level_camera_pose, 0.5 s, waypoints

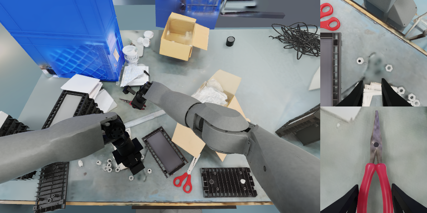R -149 793 520, -46 87 19, 37 0 93, 45. L -98 647 141, 25 90 -36, -83 0 -56, 23. Base. Head 0 58. Camera 819, 0 85 53, 100 0 0
R463698380454587519537500593045 L475662285525590464417500444023 B500500500 E500500

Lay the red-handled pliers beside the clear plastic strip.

R463700381453586519537500593038 L475662285525590464417500444024
